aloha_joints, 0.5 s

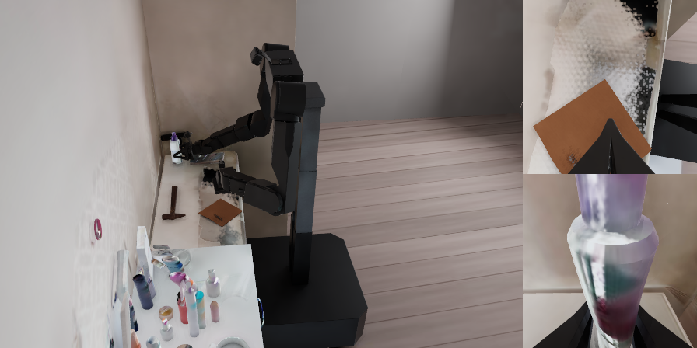R joints -9 14 -10 -49 -5 17 -19, 596 -356 60, 98 1 -20, 0 -100 -2, 33. L joints 7 -23 -46 96 17 -35 -53, 358 23 85, 8 -49 -87, -99 -17 0, 0. Torso joints 0. Base. Camera 347 1659 1292, -8 -82 -56, -100 9 0
[0.117, -0.408, -0.804, 1.674, 0.290, -0.619, -0.917, 0.00, -0.152, 0.236, -0.173, -0.856, -0.083, 0.295, -0.324, 0.33, 0.000, 0.000, 0.000, 0.000]

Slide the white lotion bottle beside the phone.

[0.117, -0.407, -0.804, 1.672, 0.287, -0.619, -0.917, 0.00, -0.178, 0.254, -0.165, -0.799, -0.068, 0.296, -0.353, 0.10, 0.000, 0.000, 0.000, 0.000]
